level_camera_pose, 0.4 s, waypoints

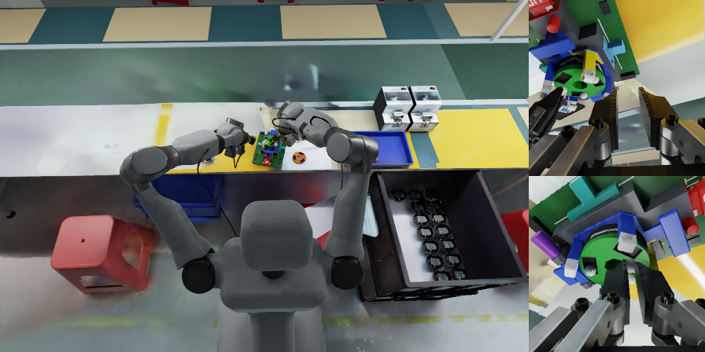R 40 1143 805, -29 93 25, -66 0 -75, 11. L -57 1106 797, 27 79 55, -90 0 44, 17. Camera 1257, 0 88 47, 100 0 0
R510786451471593525434500425011 L486776449527579555410500544017

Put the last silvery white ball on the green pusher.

R510788452472593525434500425000
